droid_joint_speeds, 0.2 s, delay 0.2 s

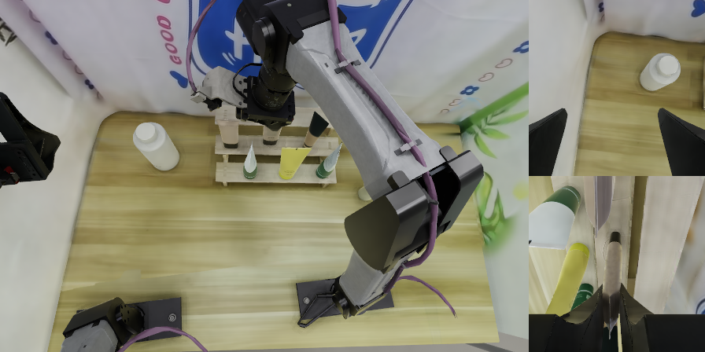R joints 21 112 110 -82 -11 -63, 350 -96 177, 3 20 -98, 100 -9 1, 11. L joints 15 58 76 -52 14 9, 275 271 315, 83 -1 -55, -1 -100 1, 87. Camera 85 -20 663, 31 -9 -95, -11 -99 6

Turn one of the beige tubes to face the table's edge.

[0.00, 0.00, 0.00, 0.00, 0.00, 0.00, 1.00, 0.00, 0.00, 0.00, 0.00, 0.00, 0.00, 0.00]
